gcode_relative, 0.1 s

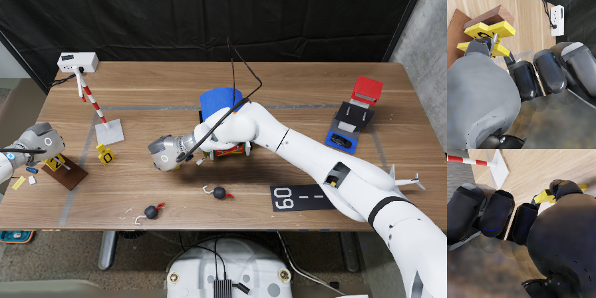R 495 197 88, 76 21 -61, 25 -97 -2, 18, tips -77 -149 222, -76 -176 223, -38 -138 130, -17 -140 127, 0 -150 119. L 485 549 141, 42 65 -63, 84 -55 0, 19, tips -53 156 217, -55 186 219, -22 148 125, -2 150 121, 15 159 110. Camera 22 35 869, 53 -1 -85, -2 -100 0

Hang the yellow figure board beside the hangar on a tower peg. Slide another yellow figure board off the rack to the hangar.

T1 G91 G1 X0.0 Y0.0 Z0.0 A0.0 B0.0 C0.0 S0.0
T2 G91 G1 X1.0 Y-0.2 Z0.9 A0.0 B0.0 C0.0 S0.0
